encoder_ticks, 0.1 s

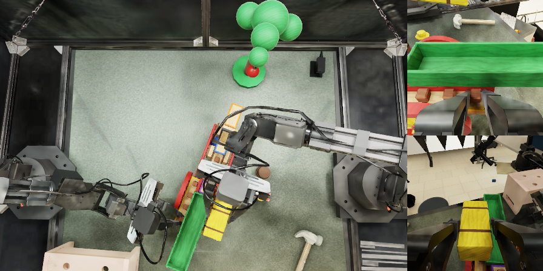R joints -17 11 13 64 79 -108, -67 -35 219, -85 27 -45, 32 95 -2, 41. L joints -8 0 56 24 -26 -14, -89 63 103, -30 -82 -49, -94 34 -1, 11. Camera 14 -3 861, 15 1 -99, 1 -100 0
1854,2174,2200,2773,2942,820,41,1958,2043,2686,2323,1755,1890,11

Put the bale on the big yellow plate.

1856,2278,2148,2863,2925,748,0,1958,2043,2686,2323,1755,1890,0
